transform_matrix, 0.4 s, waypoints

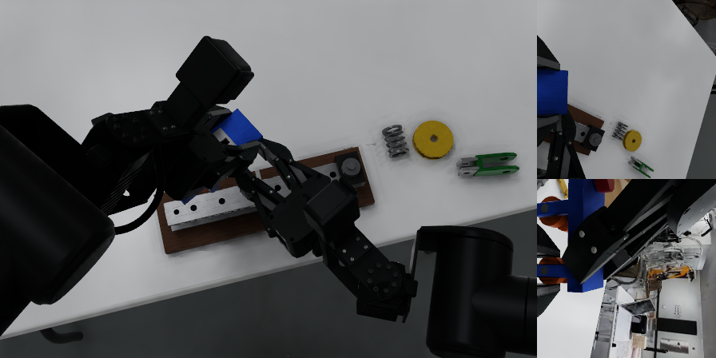R 429 47 156, 85 49 -21, 50 -87 2, 28. L 445 66 202, 32 -56 -76, -86 -50 0, 44. Camera 212 70 825, 27 -5 -96, -19 -98 0
right matrix: 0.168 0.501 0.849 0.429 0.120 -0.865 0.487 0.047 0.978 0.020 -0.205 0.156; gripper: 0.028
left matrix: 0.387 -0.864 0.322 0.445 -0.660 -0.504 -0.558 0.066 0.644 0.003 -0.765 0.202; gripper: 0.044

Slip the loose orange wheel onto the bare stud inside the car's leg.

right matrix: 0.167 0.504 0.847 0.427 0.118 -0.863 0.491 0.048 0.979 0.018 -0.204 0.156; gripper: 0.039
left matrix: 0.386 -0.864 0.323 0.444 -0.659 -0.503 -0.558 0.066 0.645 0.003 -0.764 0.201; gripper: 0.000
